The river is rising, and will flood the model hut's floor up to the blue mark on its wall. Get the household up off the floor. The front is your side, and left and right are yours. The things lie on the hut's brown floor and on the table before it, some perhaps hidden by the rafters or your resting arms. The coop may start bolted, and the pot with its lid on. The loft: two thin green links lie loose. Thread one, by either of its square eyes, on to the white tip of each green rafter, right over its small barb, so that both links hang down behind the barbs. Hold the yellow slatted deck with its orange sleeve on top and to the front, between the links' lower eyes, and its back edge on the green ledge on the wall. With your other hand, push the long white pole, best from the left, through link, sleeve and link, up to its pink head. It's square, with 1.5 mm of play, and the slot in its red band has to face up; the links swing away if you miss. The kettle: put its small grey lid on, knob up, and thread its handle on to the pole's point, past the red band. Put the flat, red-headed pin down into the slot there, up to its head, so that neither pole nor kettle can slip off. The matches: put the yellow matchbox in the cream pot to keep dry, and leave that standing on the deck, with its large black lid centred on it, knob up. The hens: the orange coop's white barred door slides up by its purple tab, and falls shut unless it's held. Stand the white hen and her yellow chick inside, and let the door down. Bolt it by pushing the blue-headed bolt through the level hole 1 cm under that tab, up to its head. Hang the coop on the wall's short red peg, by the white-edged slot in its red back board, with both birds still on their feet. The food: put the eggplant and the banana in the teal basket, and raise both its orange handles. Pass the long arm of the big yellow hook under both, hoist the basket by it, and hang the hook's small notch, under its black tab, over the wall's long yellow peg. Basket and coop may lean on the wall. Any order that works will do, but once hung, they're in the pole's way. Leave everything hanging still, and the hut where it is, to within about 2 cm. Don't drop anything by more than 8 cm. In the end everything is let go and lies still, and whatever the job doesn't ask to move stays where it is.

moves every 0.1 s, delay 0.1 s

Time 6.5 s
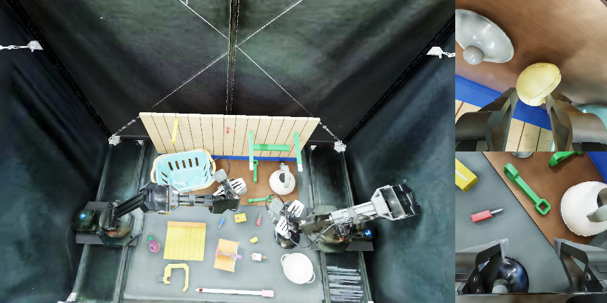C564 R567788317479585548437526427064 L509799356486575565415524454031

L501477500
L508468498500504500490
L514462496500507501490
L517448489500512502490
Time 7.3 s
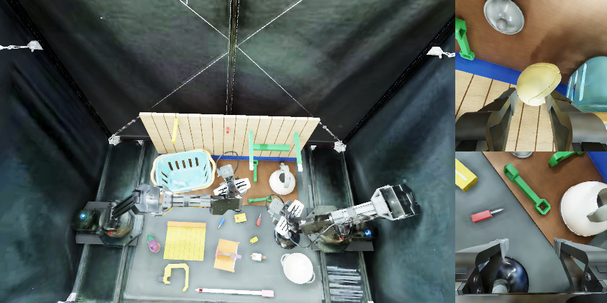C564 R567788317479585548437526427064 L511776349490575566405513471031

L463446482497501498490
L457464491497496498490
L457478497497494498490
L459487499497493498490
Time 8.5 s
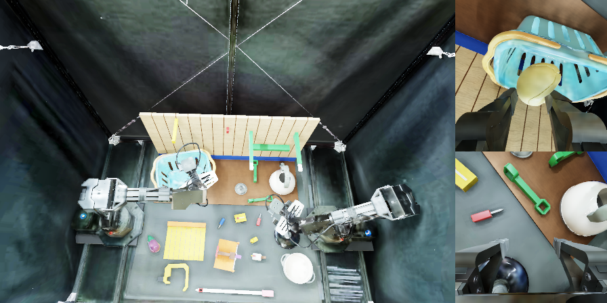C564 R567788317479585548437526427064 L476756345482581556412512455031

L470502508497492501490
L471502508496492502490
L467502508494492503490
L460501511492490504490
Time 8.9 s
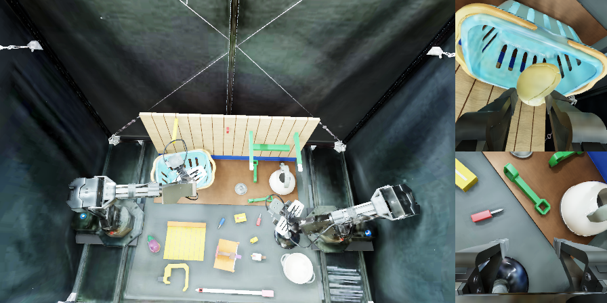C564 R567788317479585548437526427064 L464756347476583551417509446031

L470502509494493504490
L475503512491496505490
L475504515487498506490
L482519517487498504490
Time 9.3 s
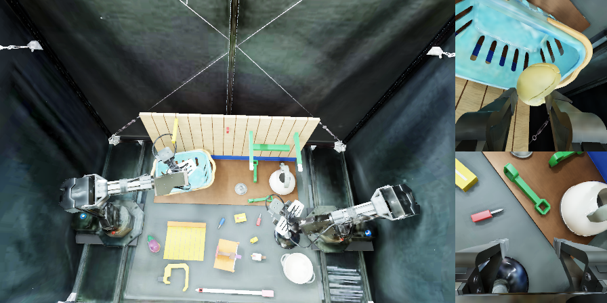C564 R567788317479585548437526427064 L453756351469586540420499440031

L492533515489498502490
L499535509492500501490
L501538508492500502490
L501541510491500501490
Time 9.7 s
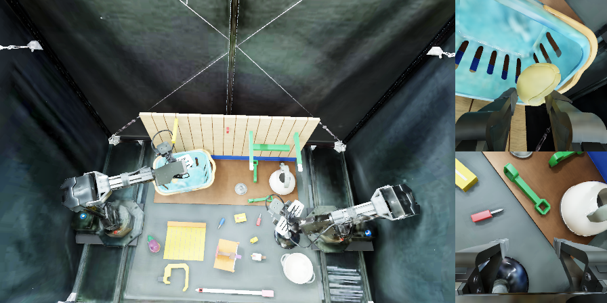C564 R567788317479585548437526427064 L449764355466590529422491439031

L501538509491500501490
L500539508491500501490
L500538507491500501490
L500533506493500502490
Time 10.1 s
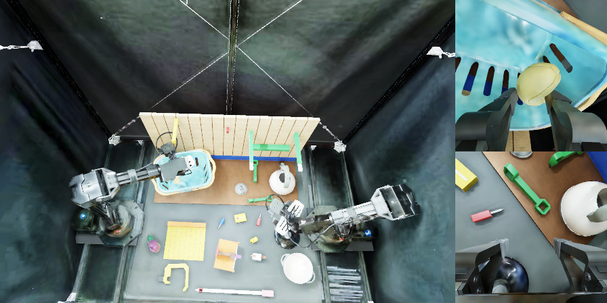C564 R567788317479585548437526427064 L450776358467592520421484440031

L500529505494500502490
L500526503494500501490
L499523503495499501490
L499520503496499501490
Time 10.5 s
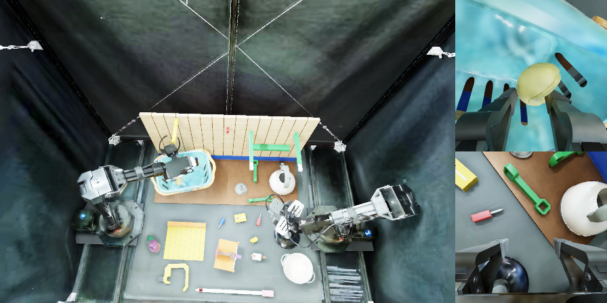C564 R567788317479585548437526427064 L450784359466593514421480442031

L499516502497500501490
L499514502
L498513502
L498513501
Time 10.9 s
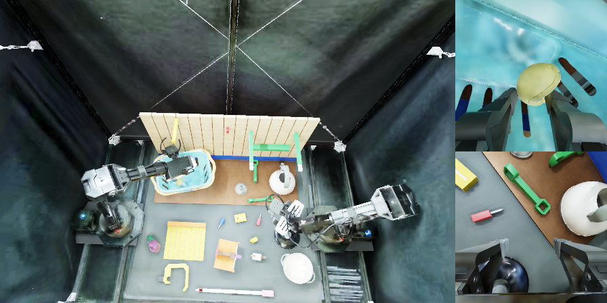C564 R567788317479585548437526427064 L450788359466593512421479442031

L499513501
L499513501
L498511501
L498508501
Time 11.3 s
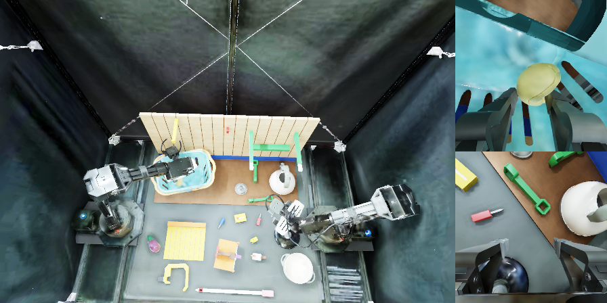C564 R567788317479585548437526427064 L450791359466593512421479443031

L498506502499499501519
L498505502499498501519
L498505502499498501516
L499503501
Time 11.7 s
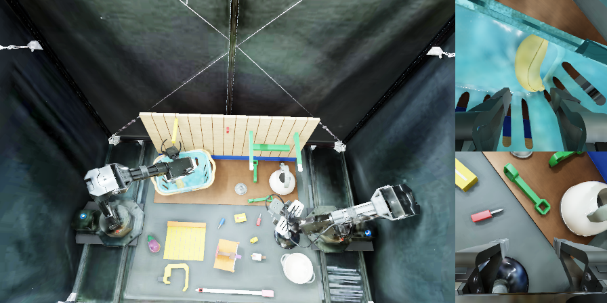C564 R567788317479585548437526427064 L450792359465593512421478443047

hold
hold
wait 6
L501485499502500500500
L501472498505500500500
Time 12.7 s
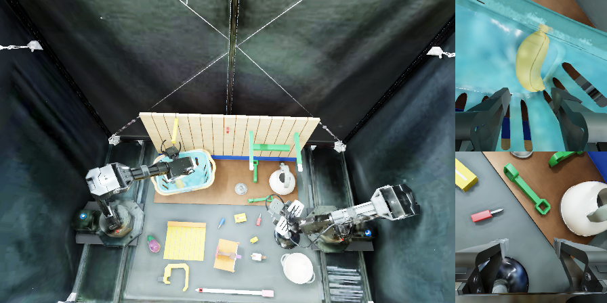C564 R567788317479585548437526427064 L449793359465593511422477442049

L501460497507501499500
L502456495508502499500
L501448491510502500500
L500442489512501500500
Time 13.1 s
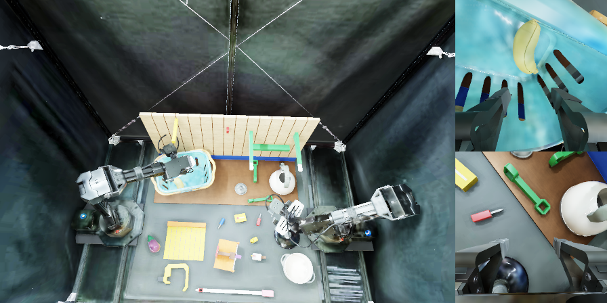C564 R567788317479585548437526427064 L449782359465592516422481440049

L500437486514501499500
L500434485515501499500
L500456475508502499516
L500479465501503499516
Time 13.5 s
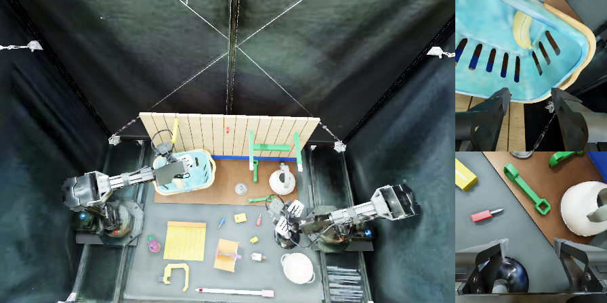C564 R567788317479585548437526427064 L449760354465588531422492438052

L501493463498504498509
L498502461497504499500
L494509460498504501500
L493513459498504502500
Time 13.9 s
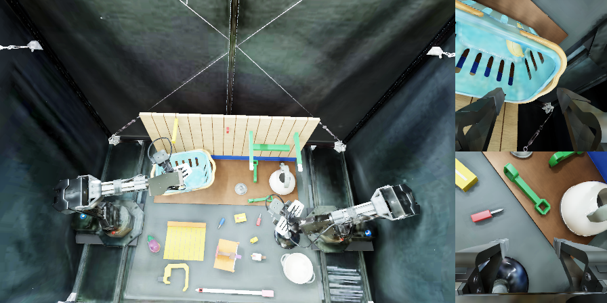C564 R567788317479585548437526427064 L449756342469590532421494440063

L491515459500504502500
L488516460502504503500
L487517462502504503500
L487518463504504503500
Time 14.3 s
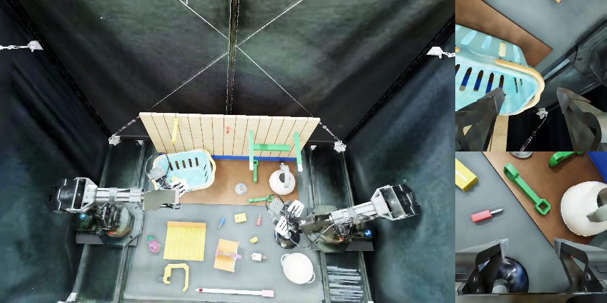C564 R567788317479585548437526427064 L447761328469589533419494442063

L487520464506504502500
L487520464507504502500
L487521464507504501500
L488522464507503500500
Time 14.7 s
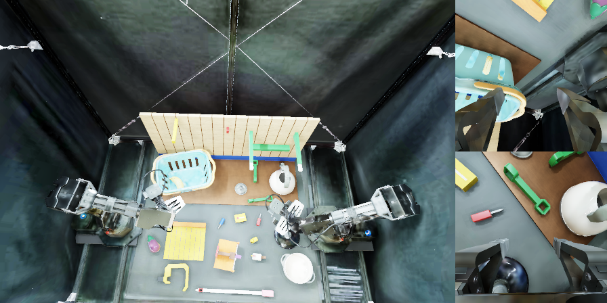C564 R567788317479585548437526427064 L443766315470586541418498443063

L489522465508503500500
L489523465507503499500
L489523465505502498500
L489523466504501498500
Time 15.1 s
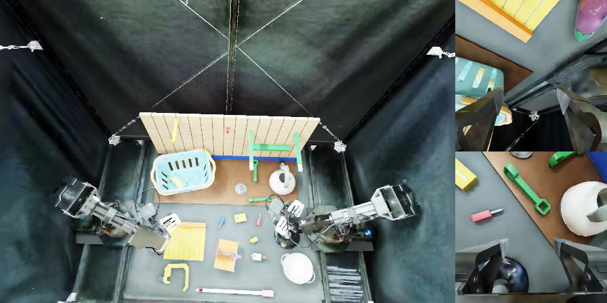C564 R567788317479585548437526427064 L441773303475584548417507444063

L488523467503500498500
L487524466501499498500
L487523468500498499500
L489517480
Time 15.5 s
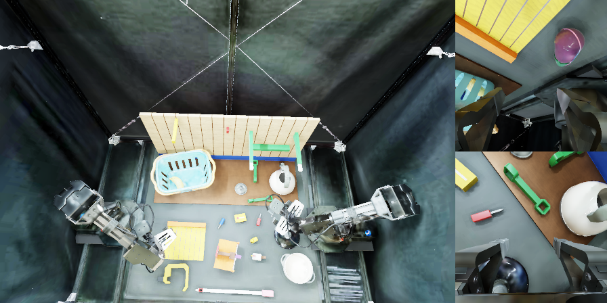C564 R567788317479585548437526427064 L438780291479584550419514442063

L490514484500499501500
L490514486500499500500
L489514486500499501500
L489513488499499501500
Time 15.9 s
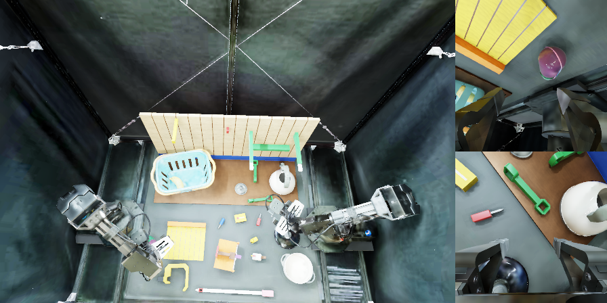C564 R567788317479585548437526427064 L436784284479585548422515440063

L490511491
L492508496
L492508498
L492509499500500502500
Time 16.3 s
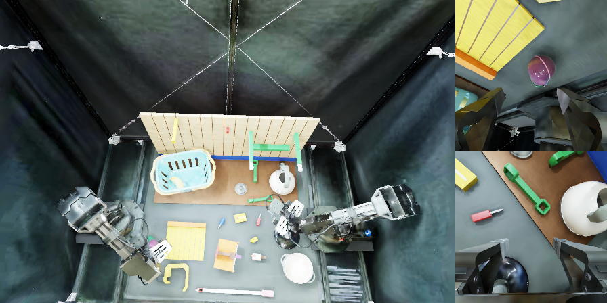C564 R567788317479585548437526427064 L435787281479586547423515438063

L491510498
L491510498500499502500
L491509499
L492507500
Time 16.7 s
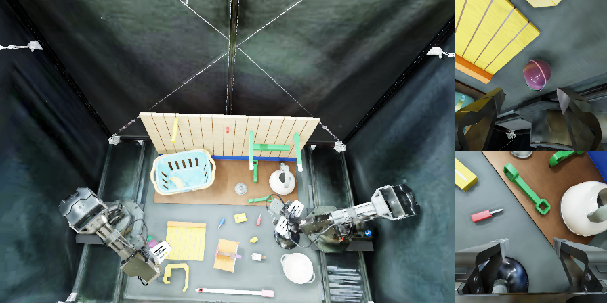C564 R567788317479585548437526427064 L434789280479587545424514437063

L493505501
L493504502
L493503502
L494503502
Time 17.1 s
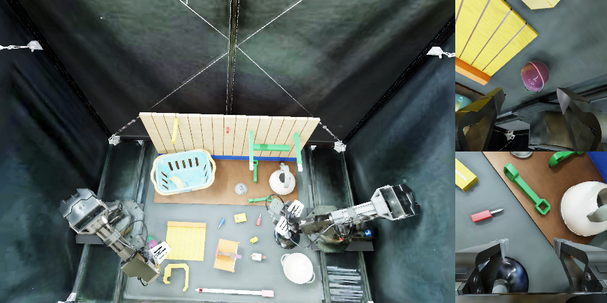C564 R567788317479585548437526427064 L433790279478587545424514437063

L495502501
L497501501
L498501501
hold
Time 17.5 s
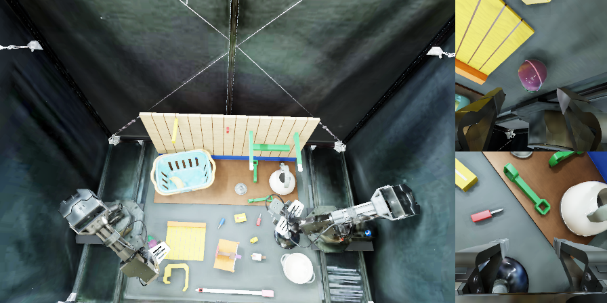C564 R567788317479585548437526427064 L432791280477586546423513437063

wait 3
L498512505
L492532517
L490538521
L494525515
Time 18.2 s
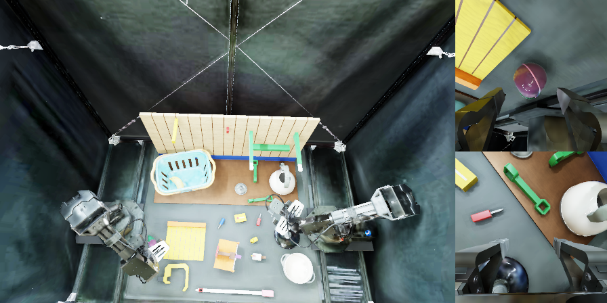C564 R567788317479585548437526427064 L430797283477586546423513438063

L498510507
L501502503
L502501502
L501500503
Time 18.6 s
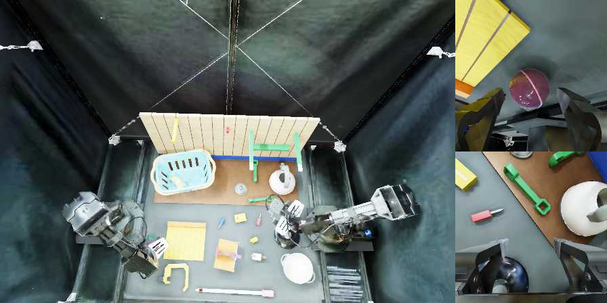C564 R567788317479585548437526427064 L429801285477586546423513438063

L501500502
hold
hold
hold
L500500500500500500460
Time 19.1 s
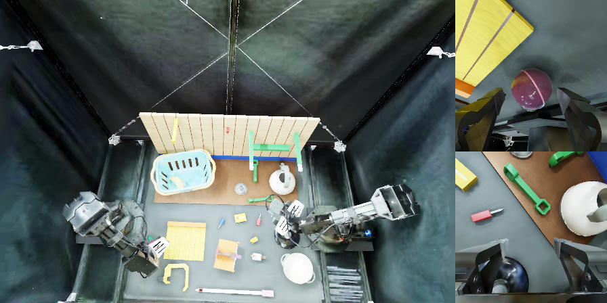C564 R567788317479585548437526427064 L429801286477586546423513437063

L500500499500500499460
L501500499500500499460
L501500500500500500462
L500500500500501500463
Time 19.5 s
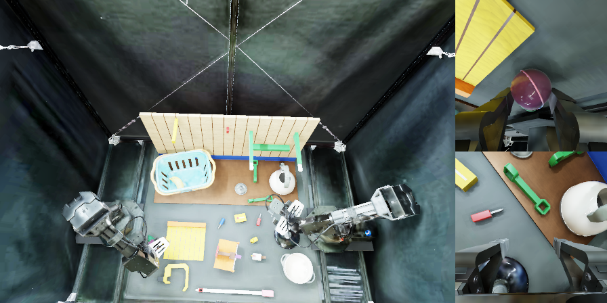C564 R567788317479585548437526427064 L429801286477586546424513437039

L500500500500501500463
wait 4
L500493499
L499487500
L499483500
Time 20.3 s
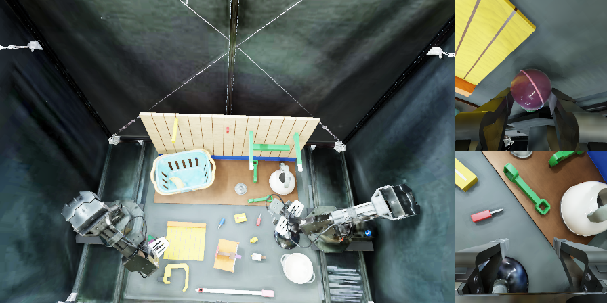C564 R567788317479585548437526427064 L429800286477586546423514437039

L501481498
L510479502499502499490
L518477506499504499490
L531471517501508499490
